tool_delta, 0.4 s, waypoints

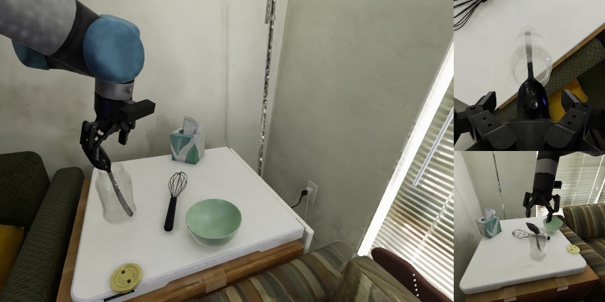R -291 266 517, -30 95 10, -34 0 -94, 85. Camera 492, 2 45 89, 100 -5 0

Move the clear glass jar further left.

R514505550499500496500
